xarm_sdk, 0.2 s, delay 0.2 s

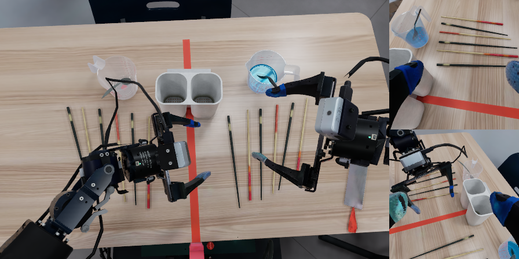R 273 -106 315, 32 90 -31, 95 -30 11, 91. L 271 -19 162, 24 -89 -39, -96 -16 -22, 91. Camera 140 7 754, 28 -2 -96, -5 -100 1
right.set_servo_cartesian([273.0, -106.0, 315.4, 161.2, -71.0, 90.4])
right.set_gripper_position(850)
left.set_servo_cartesian([271.1, -19.3, 162.5, -151.0, -63.2, -106.9])
left.set_gripper_position(850)

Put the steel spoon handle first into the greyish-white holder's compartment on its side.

left.set_servo_cartesian([279.8, 1.0, 161.1, -154.7, -63.1, -98.3])
left.set_gripper_position(347)
